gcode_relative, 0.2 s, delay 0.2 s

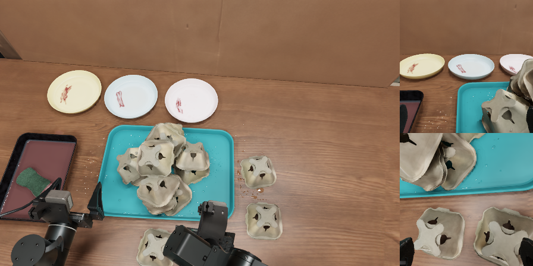R 157 -41 154, 45 25 -86, 0 -96 -28, 86. L 243 246 185, 99 -3 -10, -3 -100 0, 94. Camera 51 -42 847, 47 2 -88, 7 -100 2

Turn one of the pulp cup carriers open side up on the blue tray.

T1 G91 G1 X-8.7 Y22.9 Z-11.2 A-3.8 B3.3 C-1.0 S85.6
